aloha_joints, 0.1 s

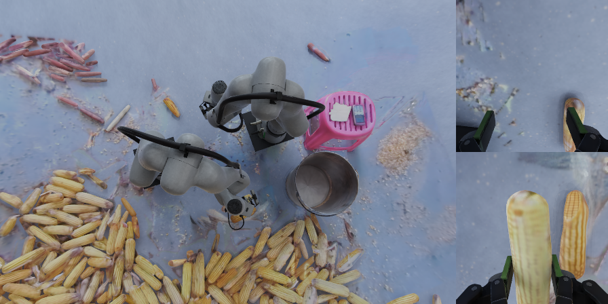R joints 56 25 -6 -143 36 168 -78, 320 -2 85, -2 8 -100, 100 8 -1, 45. L joints -71 9 -48 -165 44 169 -80, -207 77 126, 1 -1 -100, -98 -18 -1, 86. Camera 307 -56 1672, -18 6 -98, 32 95 0
[-1.233, 0.161, -0.830, -2.885, 0.767, 2.948, -1.395, 1.00, 0.984, 0.440, -0.109, -2.491, 0.636, 2.941, -1.357, 0.52]

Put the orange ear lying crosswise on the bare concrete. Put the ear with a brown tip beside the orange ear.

[-1.387, 0.231, -0.774, -2.827, 0.841, 2.921, -1.565, 0.99, 0.961, 0.536, -0.073, -2.427, 0.662, 2.984, -1.359, 0.06]
